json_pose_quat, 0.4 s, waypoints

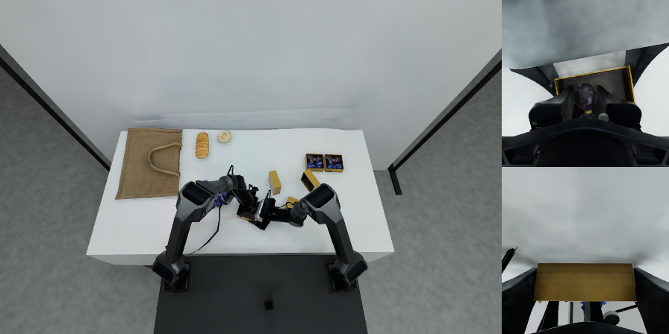R 266 9 16, 29 72 -64, -93 37 0, 85. L 284 20 19, -15 -32 -93, -85 52 -4, 27. Camera -116 29 1141, 48 0 -88, 0 -100 0
{"right": {"position": [0.266, 0.009, 0.016], "rotation": [0.354, -0.508, 0.748, 0.238], "gripper": 0.085}, "left": {"position": [0.284, 0.020, 0.019], "rotation": [0.148, 0.477, -0.860, 0.106], "gripper": 0.027}}

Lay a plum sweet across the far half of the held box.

{"right": {"rotation": [0.351, -0.512, 0.747, 0.237], "gripper": 0.083}, "left": {"position": [0.290, 0.022, 0.017], "rotation": [0.139, 0.476, -0.861, 0.113], "gripper": 0.042}}
